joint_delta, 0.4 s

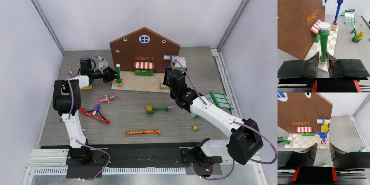R joints 36 74 53 -2 38 16, 369 -160 223, 95 -8 -31, -9 -100 -2, 46. L joints 0 121 73 15 76 32, 463 151 103, 22 -97 -13, -97 -23 1, 24. Camera -162 7 966, 50 1 -87, -1 -100 -2

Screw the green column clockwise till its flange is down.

L500499499501500499520
